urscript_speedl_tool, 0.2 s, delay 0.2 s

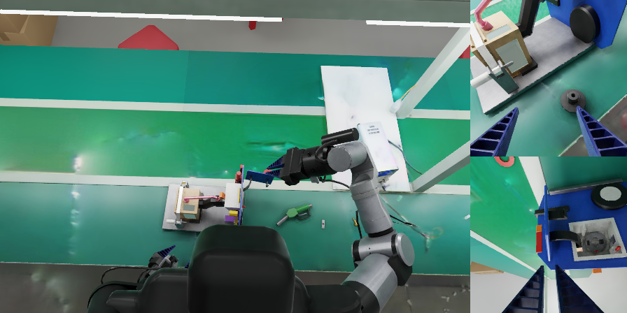R 126 1005 402, -62 77 13, -21 0 -98, 16. L -164 1150 157, 46 51 73, 79 14 -59, 71. Camera 1227, 1 91 41, 100 -1 0

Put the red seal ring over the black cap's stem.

speedl(in_tool([0.000, 0.000, 0.000, 0.00, 0.00, 0.00]), a=5) # right
rq_move(216) # right
speedl(in_tool([-0.032, 0.018, -0.017, -0.47, 0.22, 0.08]), a=5) # left
rq_move(78) # left
